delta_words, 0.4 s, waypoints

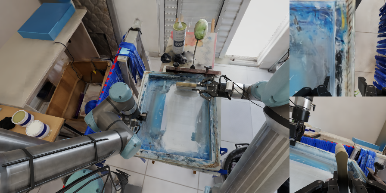R 179 694 475, -94 15 29, 23 -34 91, 22. L -142 746 328, 1 100 7, -98 0 17, 57. Camera 775, -11 84 53, 99 13 0

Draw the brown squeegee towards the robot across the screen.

R left 1 down 7 near 2 tipaway 0 close 22 L right 0 close 1
